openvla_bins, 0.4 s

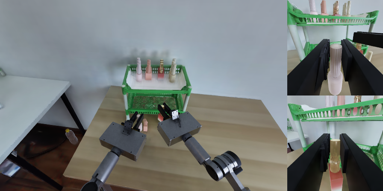R 85 54 613, -43 -59 68, 90 -28 33, 15. L -21 89 573, 42 -59 69, 91 27 -31, 17. Base. Head 0 42. Camera 613, -1 -74 -67

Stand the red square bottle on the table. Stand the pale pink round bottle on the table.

129 141 140 127 129 128 41 129 146 135 128 128 128 48 128 128 128 128 128
